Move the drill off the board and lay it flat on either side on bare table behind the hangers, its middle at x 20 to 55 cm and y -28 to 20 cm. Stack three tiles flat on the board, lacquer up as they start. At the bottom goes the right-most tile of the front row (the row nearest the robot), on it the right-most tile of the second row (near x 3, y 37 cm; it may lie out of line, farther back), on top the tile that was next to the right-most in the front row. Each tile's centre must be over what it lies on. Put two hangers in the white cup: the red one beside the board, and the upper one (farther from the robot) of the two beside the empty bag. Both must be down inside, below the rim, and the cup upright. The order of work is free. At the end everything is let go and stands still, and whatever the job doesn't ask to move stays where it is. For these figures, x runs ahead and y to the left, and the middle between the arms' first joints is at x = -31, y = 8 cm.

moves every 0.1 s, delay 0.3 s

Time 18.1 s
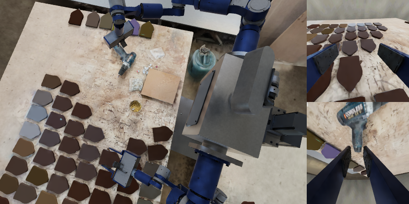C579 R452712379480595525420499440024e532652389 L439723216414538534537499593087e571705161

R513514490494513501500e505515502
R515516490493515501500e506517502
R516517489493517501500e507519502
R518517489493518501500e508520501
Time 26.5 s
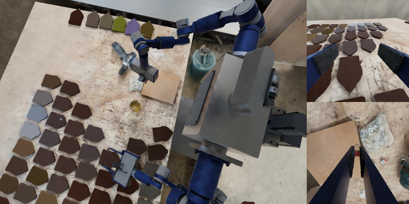C579 R487735323498599488409503542010e542686371 L439723216414538534537499593087e571705161

R486500460503471506500e485481474
R488500465504473506500e488482476
R489500470504475505500e490483478
R491499474504478505500e492484480
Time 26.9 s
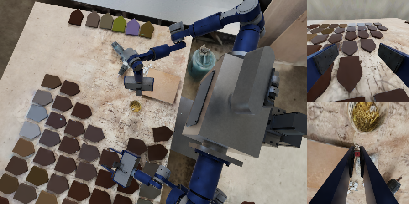C579 R481735304494599489400494496010e535678360 L439723216414538534537499593087e571705161

R492499479504482505500e494487484
R493500484503485504500e496489487
R495500489502489503500e497492490
R498500494502494501500e498495494
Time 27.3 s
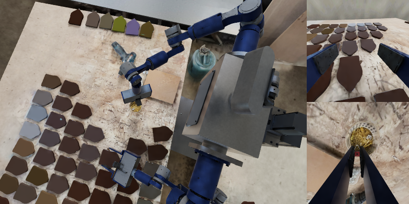C579 R476735293490599492408488462010e531672352 L439723216414538534537499593087e571705161

R499500498e499497496
hold
hold
hold
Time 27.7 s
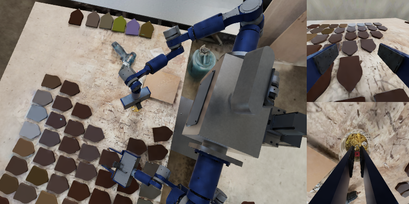C579 R475735290488599494413487452010e530669349 L439723216414538534537499593087e571705161

hold
R500506499
R499512498
R499510498
R499510498
R499513498
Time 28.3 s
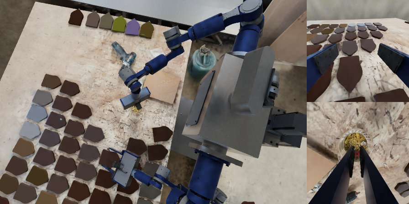C579 R474737290488599494413486453010e530669348 L439723216414538534537499593087e571705161

R499510499
R499507499
R499507498
R500504499500500500515
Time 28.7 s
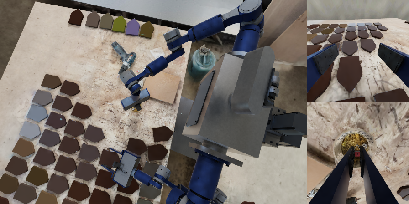C579 R474742289488599494413486453010e531671347 L439723216414538534537499593087e571705161

R501501500500500500515
hold
hold
hold
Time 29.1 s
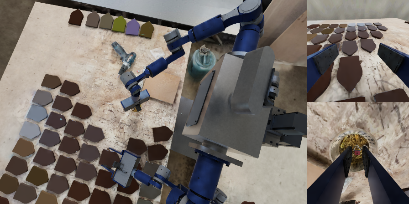C579 R474743289488599494413486452024e531671346 L439723216414538534537499593087e571705161

hold
R501485500
R503471501
R502458501
R501450501
R500456501
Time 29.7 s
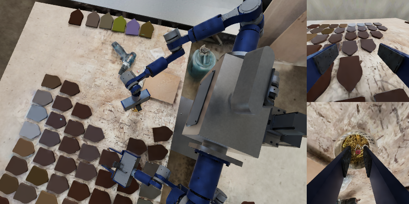C579 R475738288488599494413486452024e530669347 L439723216414538534537499593087e571705161

R500463501
R500480500
R499495499
hold
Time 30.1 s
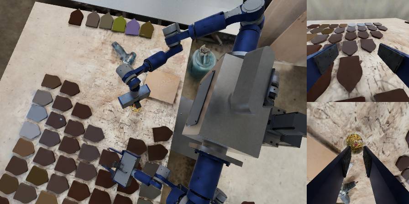C579 R475719290488599494413487452024e527663348 L439723216414538534537499593087e571705161

hold
hold
R500502505e500503505
R500507517500501499500e501507515
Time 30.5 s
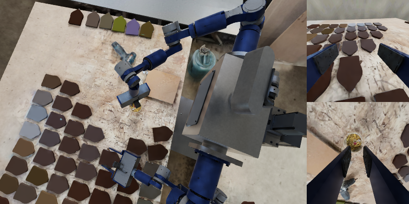C579 R474717289487599494413486452024e527661349 L439723216414538534537499593087e571705161

R501513534e503513528
R504520551501501497500e506518540
R509525564502500496500e511519548
R515527572502500496500e517520556
R524528578503500495500e524520560
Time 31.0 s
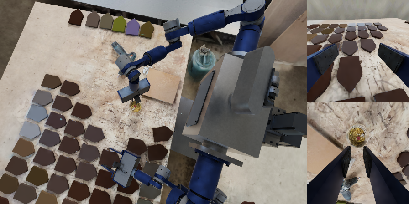C579 R475722302490599494413488453024e529666359 L439723216414538534537499593087e571705161

R533528581504499494500e530517560
R541526580504499493500e536513559
R547522576504499493500e539509556
R549518568504498493500e540505549
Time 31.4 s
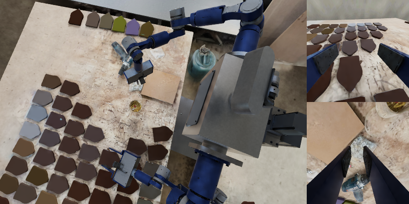C579 R485734335497600498413496451024e538673383 L439723216414538534537499593087e571705161

R548513558504497493500e538501541
R543509546504498494500e533498533
R534506533503498496500e526497524
R520502519502499498500e516498514
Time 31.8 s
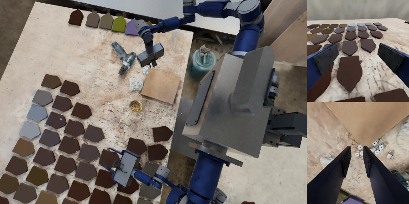C579 R505742364507600504415508448024e553676403 L439723216414538534537499593087e571705161

R507501508e506499505
R501500502
hold
hold
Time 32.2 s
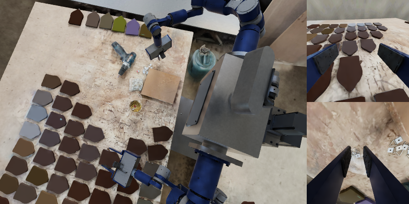C579 R515743374511599508416514448024e561675411 L439723216414538534537499593087e571705161

hold
R501502500
R501504500500499500500
R501504499
R501504499
R501503500
R501503500
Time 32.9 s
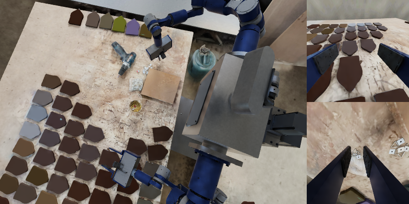C579 R516744374512599508417514447024e562676411 L439723216414538534537499593087e571705161

R500504500500499500500
R500504500
R501504500
R501503500
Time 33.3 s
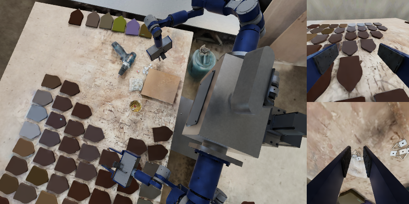C579 R516746373511599508417514446024e562676411 L439723216414538534537499593087e571705161

R500503500
R500503500
R500504500
R500504500
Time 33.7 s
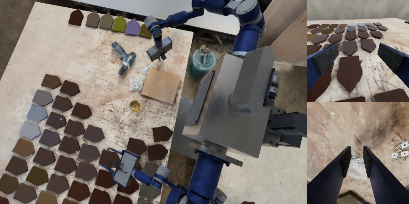C579 R516747373511599508417514446024e563677411 L439723216414538534537499593087e571705161

R500503500
R500504500
R500503500
R500503500
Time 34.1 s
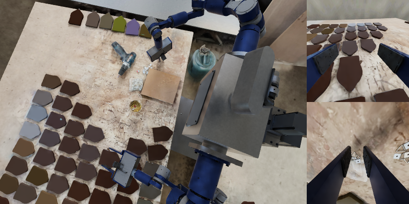C579 R516749374511599508417514446024e563677411 L439723216414538534537499593087e571705161

R500504500
R500503500
R500500500
hold
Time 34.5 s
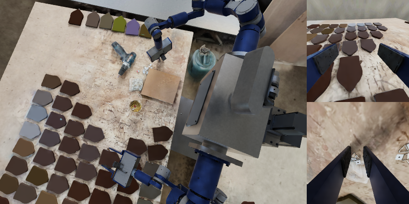C579 R516750374511599508417514446024e563678411 L439723216414538534537499593087e571705161

hold
R501499500
R501498500
hold
R500501500
R500502500
R500502500500500500485
R500501500500500500485
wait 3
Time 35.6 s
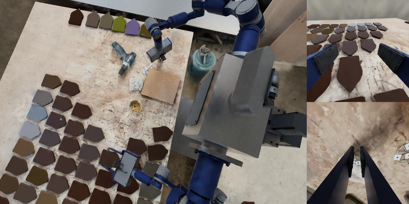C579 R516750373511599508417513446010e563678411 L439723216414538534537499593087e571705161

hold
R503489497
R505478494
R502468496
R499460499
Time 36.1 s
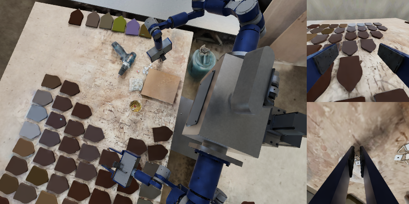C579 R517749373512599508417514446010e563677411 L439723216414538534537499593087e571705161

R499464500
R499471500
R499485500
R500497500
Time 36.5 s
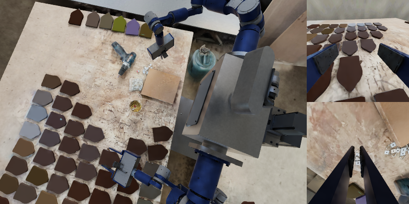C579 R518734372512599508417514446010e560673412 L439723216414538534537499593087e571705161

hold
hold
hold
R496500496e497501497
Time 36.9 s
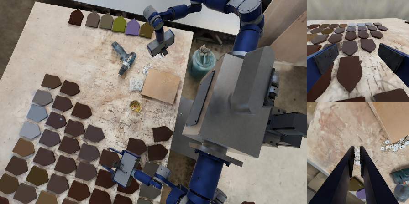C579 R517730372511599508417514446010e558671411 L439723216414538534537499593087e571705161

R485503485498501502500e489503490
R472506471497502503500e482506480
R463508458496502504500e473508469
R456509444495501506500e470508461
R454508435495501506500e467506452
R455506427495501506500e467504445
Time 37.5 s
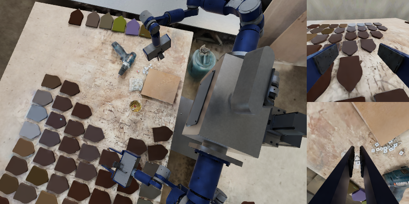C579 R507732361508600504415509447010e551673403 L439723216414538534537499593087e571705161

R458504421496500506500e469500440
R465502419497499505500e473496437
R472499420497498505500e479493438
R479497425498498505500e485491442
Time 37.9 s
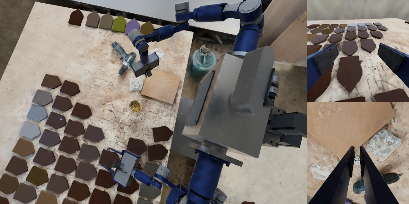C579 R490735334500600497414498449010e540675385 L439723216414538534537499593087e571705161

R486496433499498505500e491490448
R492495444499497504500e495490457
R496495460500498503500e498492469
R498496477e499495482
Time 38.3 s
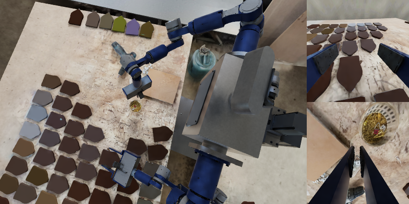C579 R477735298491599494416489447010e531671358 L439723216414538534537499593087e571705161

R499498491e500498494
hold
hold
hold
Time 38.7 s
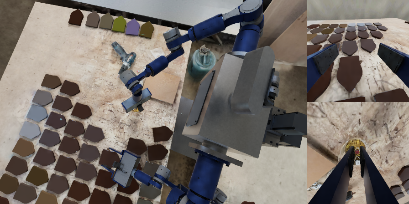C579 R477733286489599493417487445010e530668346 L439723216414538534537499593087e571705161

hold
R500506501
R499512501
R499513501
R499513501
R499513500
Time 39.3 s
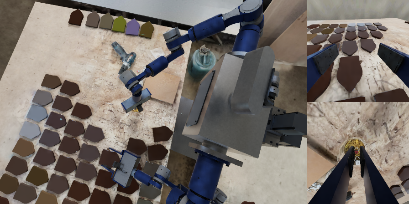C579 R476735286488599493417486445010e530669346 L439723216414538534537499593087e571705161

R499511500
R499509501
R499509501
R500505500500500501515
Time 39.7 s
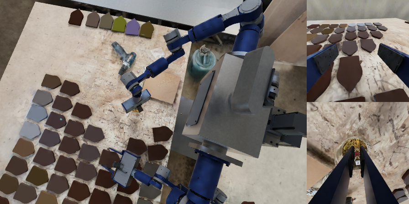C579 R475741287488599493417486446010e531671346 L439723216414538534537499593087e571705161

R500501500500500501515
hold
hold
hold
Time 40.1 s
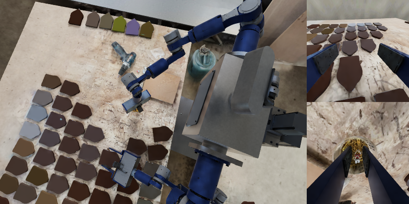C579 R475743287488599493417486445024e531671346 L439723216414538534537499593087e571705161

hold
R502487501
R503473502
R501471512
R498474522
R497478526
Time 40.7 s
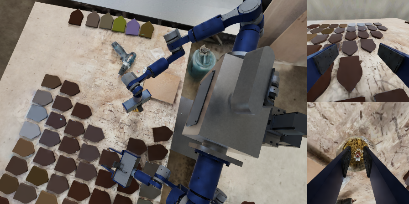C579 R476738287487599493418486445024e531671348 L439723216414538534537499593087e571705161

R497481526
R496483526
R496483525
R496482525
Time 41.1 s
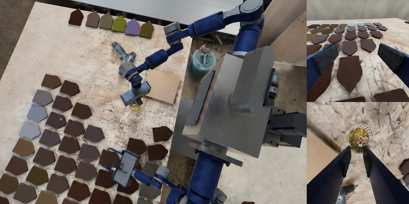C579 R475728297487599493417486445024e529668355 L439723216414538534537499593087e571705161

R496482526
R496483526
R496483525
R497482525
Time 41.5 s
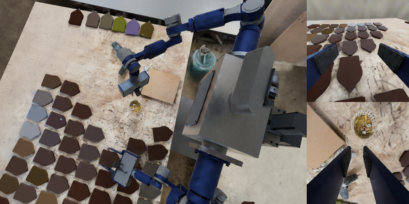C579 R473721307487599493417486445024e528666363 L439723216414538534537499593087e571705161

R497482526
R496483526
R496483526
R497482526
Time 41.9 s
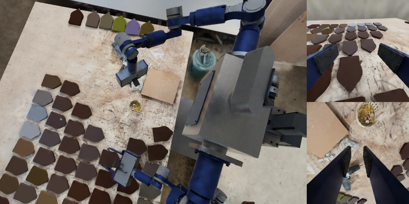C579 R472713319487599493417486445024e528662371 L439723216414538534537499593087e571705161

R497482525
R496483524
R496484524
R498491513
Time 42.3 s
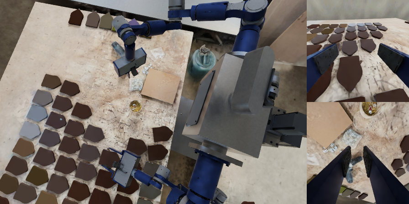C579 R470706329487599494417486445024e529658377 L439723216414538534537499593087e571705161

R500498503
hold
hold
L500500499e500499498
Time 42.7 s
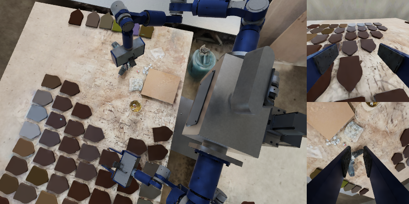C579 R469700338487599494417486446024e529655382 L439723216414538534537499593087e571705161

L499499497498501502500e499499495
L499498495495502503500e498497490
L498497493492504504500e496496485
L497495492490505506500e494494480
L497494492488506507500e493492476
L496492492486508509500e491490472
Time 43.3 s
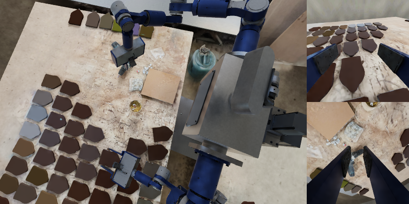C579 R469700337487599494417486446024e529655382 L438722214414537535540507591087e570704156

L496490493485510510500e489487469
L497489496483511511500e486485466
L497487499482513513500e483482465
L498486503480516514500e480479464
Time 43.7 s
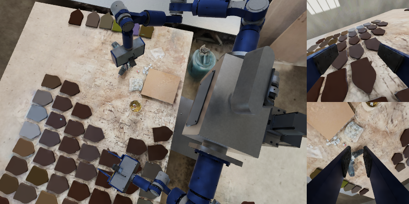C579 R469700337487599494417486446024e529655382 L436718210413533538548531582087e566699145

L501485508479518514500e476476464
L504486514479520515500e472473464
L508488519479522516500e468471466
L512490523478524516500e465468468
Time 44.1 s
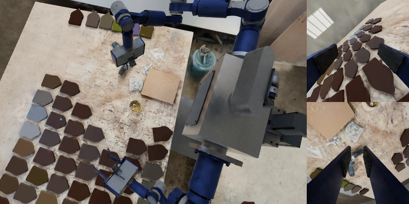C579 R469700337487599494417486446024e529655382 L436712211417528549554563556087e557691130

L517493528478526516500e461467472
L523497531478529516500e457465476
L529502532478531516500e454463481
L535507532478532516500e451464487
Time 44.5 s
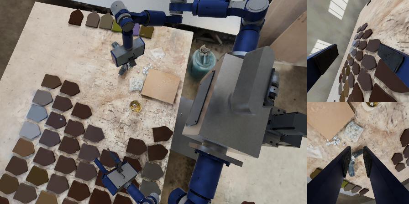C579 R469700337487599494417486446024e529655382 L441707221432528568547587512087e542677117

L540511530479534516500e448463493
L545515527480535514500e446464499
L548520522480536513500e445466507
L550523516481538514500e445469513
